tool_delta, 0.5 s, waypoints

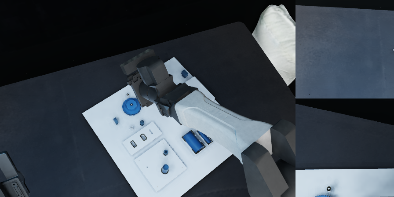R -14 693 372, -43 68 60, 81 -1 58, 18. L -294 547 79, -27 69 67, 92 -1 38, 74. Camera 755, 1 89 46, 100 -1 0

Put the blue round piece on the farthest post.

R496478489505506496482 L500500500500500500500
